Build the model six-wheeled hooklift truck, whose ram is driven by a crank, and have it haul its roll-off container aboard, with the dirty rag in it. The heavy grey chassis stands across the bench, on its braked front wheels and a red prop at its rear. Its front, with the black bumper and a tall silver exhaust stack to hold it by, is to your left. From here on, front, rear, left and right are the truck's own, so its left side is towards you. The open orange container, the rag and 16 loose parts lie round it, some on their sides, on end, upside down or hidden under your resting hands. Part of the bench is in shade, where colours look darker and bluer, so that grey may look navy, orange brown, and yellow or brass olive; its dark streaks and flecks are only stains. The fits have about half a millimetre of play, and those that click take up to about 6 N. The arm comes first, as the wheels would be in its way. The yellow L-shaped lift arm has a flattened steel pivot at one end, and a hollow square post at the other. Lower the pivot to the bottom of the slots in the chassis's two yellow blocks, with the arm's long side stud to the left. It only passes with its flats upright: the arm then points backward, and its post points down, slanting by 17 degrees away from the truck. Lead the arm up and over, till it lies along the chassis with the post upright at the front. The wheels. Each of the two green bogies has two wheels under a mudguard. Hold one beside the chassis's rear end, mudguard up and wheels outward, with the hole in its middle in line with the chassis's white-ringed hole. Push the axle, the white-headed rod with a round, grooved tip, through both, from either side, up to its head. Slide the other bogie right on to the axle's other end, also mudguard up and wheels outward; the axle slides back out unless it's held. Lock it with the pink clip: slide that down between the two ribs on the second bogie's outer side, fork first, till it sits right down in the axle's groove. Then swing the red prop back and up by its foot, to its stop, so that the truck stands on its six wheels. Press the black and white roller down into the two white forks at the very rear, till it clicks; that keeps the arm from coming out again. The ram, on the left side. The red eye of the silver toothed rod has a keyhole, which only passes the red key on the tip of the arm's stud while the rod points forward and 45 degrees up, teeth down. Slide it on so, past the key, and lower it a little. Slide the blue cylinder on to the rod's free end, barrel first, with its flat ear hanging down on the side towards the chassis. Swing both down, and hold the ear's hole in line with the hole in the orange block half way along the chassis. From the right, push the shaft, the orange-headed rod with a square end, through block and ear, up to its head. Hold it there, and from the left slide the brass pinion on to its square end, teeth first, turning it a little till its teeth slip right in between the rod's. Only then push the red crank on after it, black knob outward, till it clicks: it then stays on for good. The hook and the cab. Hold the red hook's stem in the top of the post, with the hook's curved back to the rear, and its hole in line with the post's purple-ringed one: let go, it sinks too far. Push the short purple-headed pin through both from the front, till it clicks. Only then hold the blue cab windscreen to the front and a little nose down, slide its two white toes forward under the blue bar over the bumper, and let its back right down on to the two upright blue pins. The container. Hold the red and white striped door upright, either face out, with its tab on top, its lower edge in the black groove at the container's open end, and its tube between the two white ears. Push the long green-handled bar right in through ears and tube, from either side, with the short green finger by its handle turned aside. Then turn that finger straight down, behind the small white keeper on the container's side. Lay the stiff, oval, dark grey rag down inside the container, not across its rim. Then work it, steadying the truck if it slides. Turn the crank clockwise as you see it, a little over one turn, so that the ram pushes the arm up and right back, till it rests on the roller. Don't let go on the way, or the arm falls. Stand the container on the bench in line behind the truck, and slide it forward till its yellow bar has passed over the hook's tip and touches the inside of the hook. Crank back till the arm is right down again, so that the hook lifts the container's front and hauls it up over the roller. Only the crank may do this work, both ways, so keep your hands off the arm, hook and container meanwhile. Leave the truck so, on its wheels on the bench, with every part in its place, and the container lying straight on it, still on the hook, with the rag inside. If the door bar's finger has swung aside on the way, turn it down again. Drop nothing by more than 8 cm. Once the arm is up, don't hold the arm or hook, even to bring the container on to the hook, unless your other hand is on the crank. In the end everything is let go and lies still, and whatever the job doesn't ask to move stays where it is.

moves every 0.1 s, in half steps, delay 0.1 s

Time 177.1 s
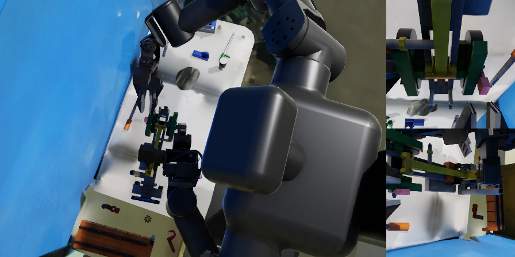C579 R463765316488563423401500516021e543691378 L492778307500569572514429569015e519722189

L515500493500506500490
L513500494
L513500494502506499490
L515500493502506499490
L515500495499506498490
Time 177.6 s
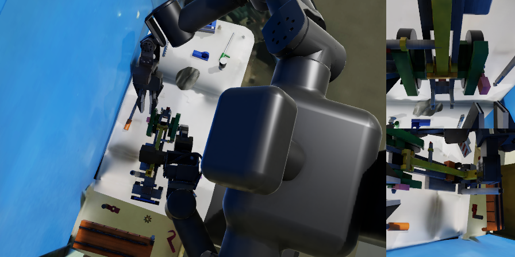C579 R463765317488563423401500516021e543691379 L493778305503569572517428568015e518722188

L515500495499506498490
L515500495500506500490
L517500494502506499490
L517500494501508497490
L517500494499508498490
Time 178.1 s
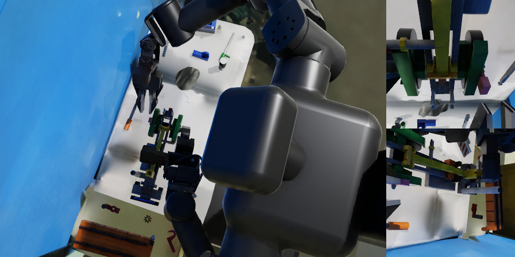C579 R463765317488563423401500516021e543690379 L495778304505569572520428567015e517721186

L516500497
L516500497
L516500497501506497490
L516500497
L513500499
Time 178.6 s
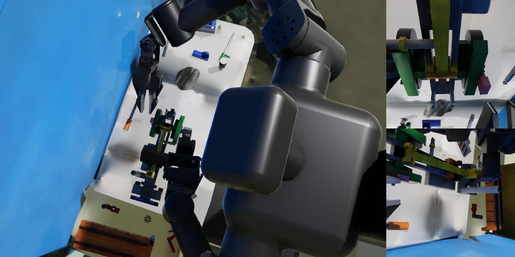C579 R463765317488563423401500516021e543690379 L496778303507569572522429567015e517721186

L512500501
L512500501
L512500501
L512500501
L512500501
L512500501
L511500499
L509500500
L509500500
L509500500
L509498500500500500514
L507498501500500500514
L504500500500500500511
L491500500
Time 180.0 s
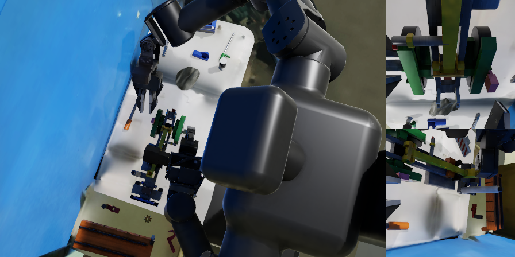C579 R463765317488563423401500516021e543690379 L499778303509569572522428566026e517721185

L491500500
L491500500
L491500500
L487496495
L481492491
L483480477
L487470466
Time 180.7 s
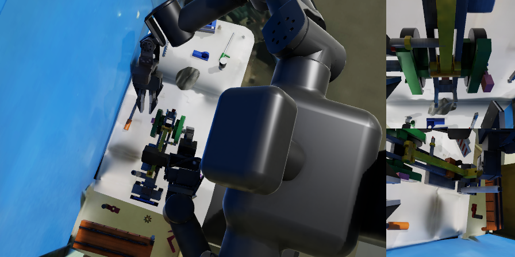C579 R463765317488563423401500516021e544690379 L497776301509569572522428566027e517720183

R518494510498502501500 L490468463501494506500
R534488522494506501500 L488468464501488513500
R560502539491508500500 L484458450504486518500
R576514546491510500500 L477448440505486524500
R581534546491510500500 L467440429508492532500
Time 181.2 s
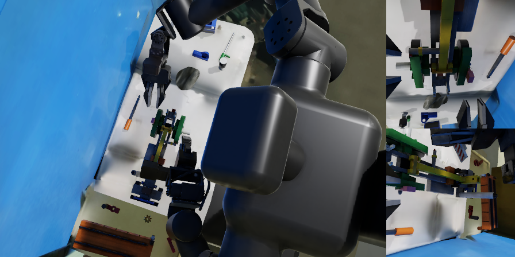C579 R473763323483558420402499521021e551688381 L492766290493567574526430566027e520712169

R581548542489510501500 L466432426511498534500
R563558522490510498500 L464438426512504532500e502426418
R544564504494508496500 L469442433513508527500e492424429
R519546489496506500500 L469456442507508521500
R510536489497504499500e506530480 L475464454508510516500
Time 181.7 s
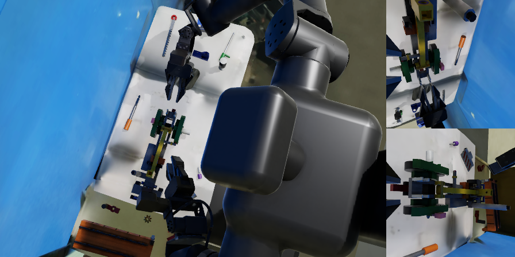C579 R485774327476551418404500528021e558690380 L485750273481554582547432556027e520696151

R503518492e505520487 L479472468506506513500
R503508497 L486484475503504507500
R503504501 L493490490
R504506500 L494496496
R504506500 L497498499
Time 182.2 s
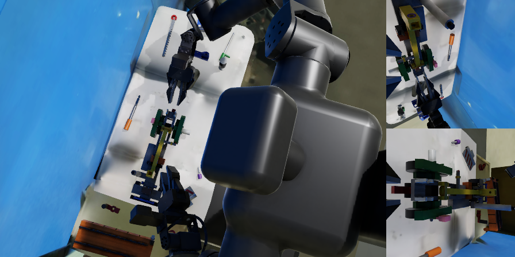C579 R485776326475551417404500528021e559692378 L482746268481550584553433552027e516688145

R504506500
R503504501 L496498500
R503504501 L496498500
L496498500
L496498500
L496498500
L496498500
L496498500
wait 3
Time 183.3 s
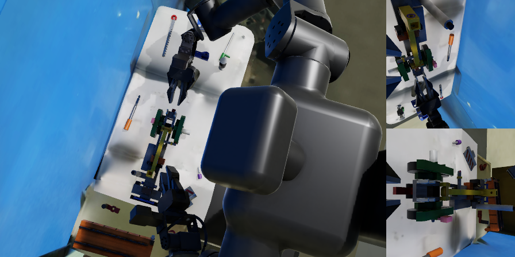C579 R485777326476551418404500529021e558694377 L482746268481550584553433552027e516688145

hold
R499510483
R496520467
R494518468
R494514478
R496508486
R496506491
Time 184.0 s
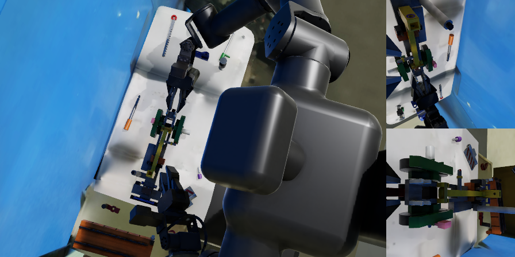C579 R484781320476551417404501528021e557696376 L482746268481550584553433552027e516688145

R497502495500502500479
R499500498500502500479
R502500499500500500489
R500500500500500500489
R500500500500500500489
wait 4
R501496502514500496490
R502494504529500491490
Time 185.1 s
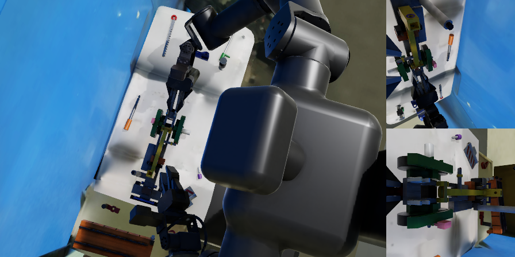C579 R484781320476557421404501529012e558693377 L482746268481550584553433552027e516688145

R503492505535498490490
R501490506533498491490
R501490506533500491490
R503490505533500491490
R500490504533500491490
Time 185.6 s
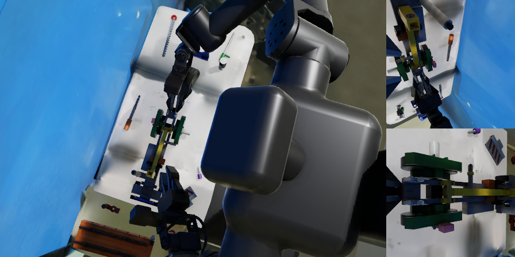C579 R484780321482579441404501530012e558687382 L482746268481550584553433552027e516688145

R500488504533498491490
R499488503533498491490
R498486501533498491490
R497484499533500491490
R497484497533500491490e457530478
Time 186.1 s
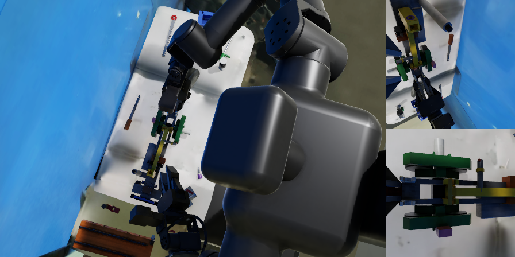C579 R485778322491595469404500530012e553687382 L482746268481550584553433552027e516688145

R496488495517498494490e475520485
R495494494
R496494495
R496494495
R496494495
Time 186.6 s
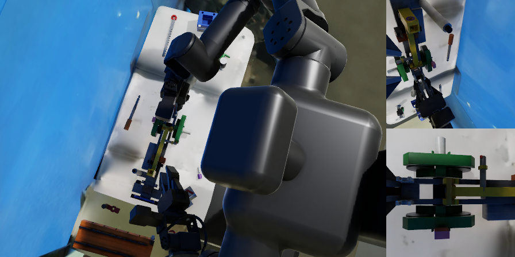C579 R485777323494597477404501529012e549690380 L482746268481550584553433552027e516688145

R496494495
R496494495
R496494495
R496496495
R497496495
R497496495
R497496495499500503514
R497496495499500503514
R499498498500500500511
R502502499
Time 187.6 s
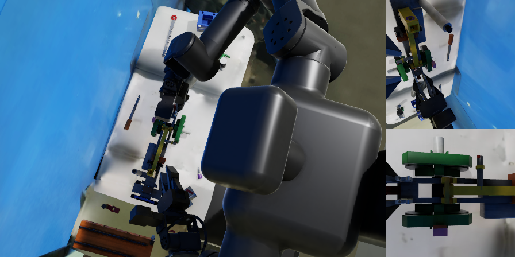C579 R484776322493597477404500529024e548690380 L482746268481550584553433552027e516688145

hold
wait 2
R503500503
R505496506
R507478510
R505460515
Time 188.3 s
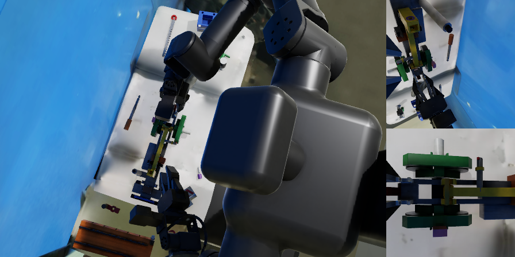C579 R485774322494597476404501529025e550688381 L482746268481550584553433552027e516688145

R508458523496500500513
R513462527488496499513
R531468548484492499509
R546472562479490498500
R548486566484492499500
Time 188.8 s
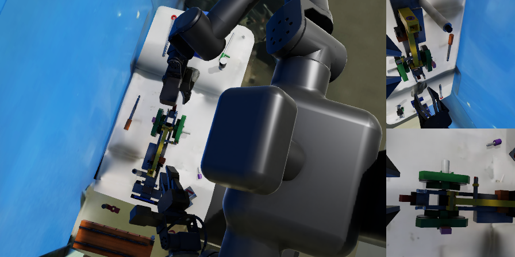C579 R491764329496592462402505521038e558677386 L482746268481550584553433552027e516688145

R539494557488494499500
R538496549488494499500
R537496551488492499500
R554498565484486499500
R569498578478482501500
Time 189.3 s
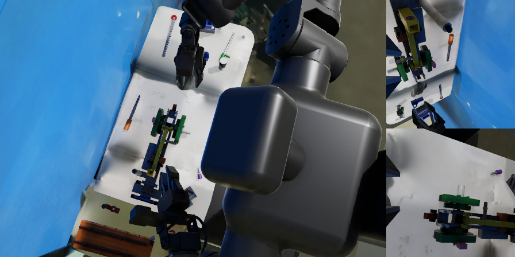C579 R501760340500585448400505508038e567665390 L482746268481550584553433552027e516688145

R579506591482478499500
R579512591485474500500
R572518579490476502500
R566524571492478502500
R555528552496480502500
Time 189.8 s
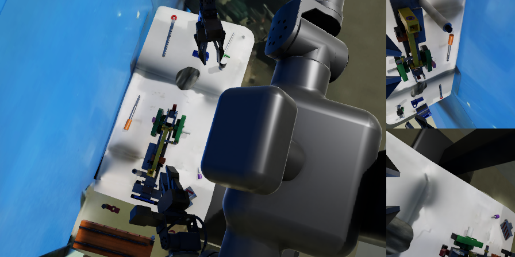C579 R520763361513577437402501481038e569665389 L482746268481550584553433552027e516688145

R543532542501484502500
R527528521498488501500e496534491
R518526510500494500500e498532492
R508516503
R504506505
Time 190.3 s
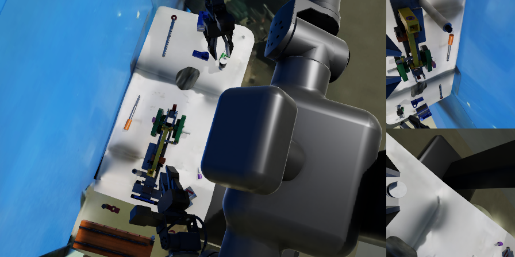C579 R525768364517576438404500473038e568671388 L482746268481550584553433552027e516688145

R502502504
R503502503
R503502503
R503502503
R503502503
R503502503
R502500504
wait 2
R499510507
R499522512
